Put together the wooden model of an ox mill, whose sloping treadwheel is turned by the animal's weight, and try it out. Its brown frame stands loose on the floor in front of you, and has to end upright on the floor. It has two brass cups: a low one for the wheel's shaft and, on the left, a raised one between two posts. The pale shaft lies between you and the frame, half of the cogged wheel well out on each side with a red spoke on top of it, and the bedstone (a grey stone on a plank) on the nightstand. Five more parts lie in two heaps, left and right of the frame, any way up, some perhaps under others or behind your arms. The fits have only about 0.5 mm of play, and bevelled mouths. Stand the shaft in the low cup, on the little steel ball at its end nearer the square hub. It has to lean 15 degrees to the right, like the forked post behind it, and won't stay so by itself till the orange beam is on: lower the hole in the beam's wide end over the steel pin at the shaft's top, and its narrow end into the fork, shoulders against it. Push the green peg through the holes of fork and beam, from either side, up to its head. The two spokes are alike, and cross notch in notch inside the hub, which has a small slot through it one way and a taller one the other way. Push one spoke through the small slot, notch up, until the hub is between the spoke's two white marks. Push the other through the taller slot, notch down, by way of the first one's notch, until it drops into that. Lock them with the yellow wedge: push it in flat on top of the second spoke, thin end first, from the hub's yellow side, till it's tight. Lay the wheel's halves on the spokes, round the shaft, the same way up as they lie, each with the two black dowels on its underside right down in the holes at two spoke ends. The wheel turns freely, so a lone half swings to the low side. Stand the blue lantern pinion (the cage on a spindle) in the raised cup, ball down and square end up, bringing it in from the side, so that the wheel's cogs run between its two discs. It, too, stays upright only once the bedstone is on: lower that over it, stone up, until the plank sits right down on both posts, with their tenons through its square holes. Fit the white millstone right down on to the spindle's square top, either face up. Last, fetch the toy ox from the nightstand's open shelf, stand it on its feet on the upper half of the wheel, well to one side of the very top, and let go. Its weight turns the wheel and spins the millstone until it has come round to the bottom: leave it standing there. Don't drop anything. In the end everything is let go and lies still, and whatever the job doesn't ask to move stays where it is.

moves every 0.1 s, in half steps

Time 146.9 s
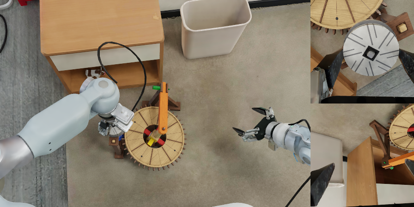C571 R572788337450570551428499430099e657678246 L461803333499600501447501415074e402694274

L502504500
hold
hold
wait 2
L500502498500500500514
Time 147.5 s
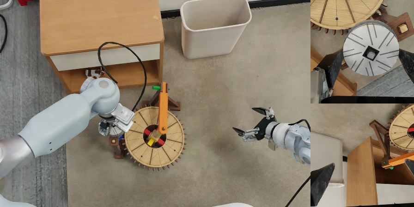C571 R572788337450570551428499430099e657678246 L461803333499600501447500415074e402694274

L500500498500500500514
L500500500500500500512
hold
hold
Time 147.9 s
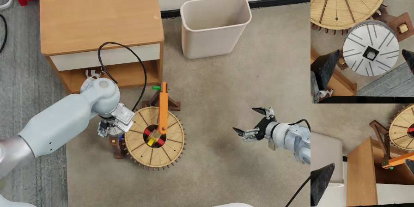C571 R572788337450570551428499430099e657678246 L461803333499600501447500415086e402694274

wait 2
L500496500
L500490498
L500472500
L500458502
L499444508504498499500
